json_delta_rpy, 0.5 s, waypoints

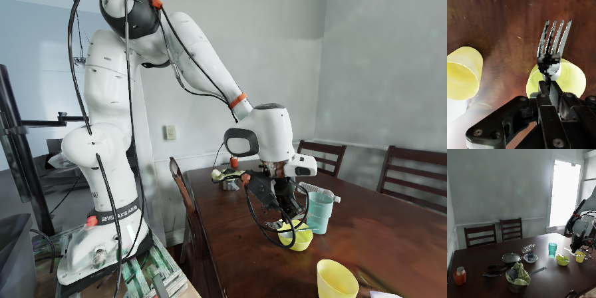R 353 -407 146, 21 -9 -97, 47 88 2, 11. Camera -46 -545 457, 69 69 -22, 70 -71 -4

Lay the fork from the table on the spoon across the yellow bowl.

{"arm": {"position": {"x": 14.3, "y": -35.3, "z": -14.1}, "rotation": {"roll": -0.3, "pitch": 1.7, "yaw": -2.7}, "grip": 0.00}}
